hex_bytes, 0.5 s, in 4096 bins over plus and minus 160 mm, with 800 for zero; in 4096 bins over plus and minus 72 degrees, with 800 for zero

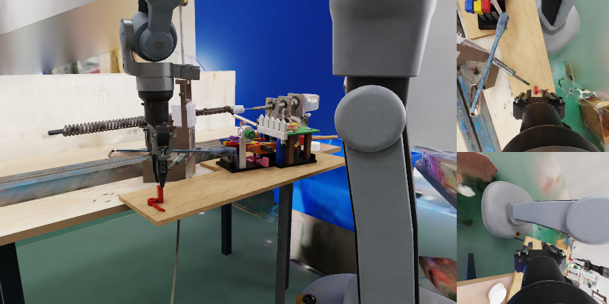R 378 245 1077, -33 71 -63, -32 -71 -63, 29. L -147 243 717, 0 100 -1, 44 -1 -90, 33. Camera 307, 0 25 97, 100 0 0

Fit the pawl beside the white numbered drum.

800800800800800800BB98037FE899800800800B19
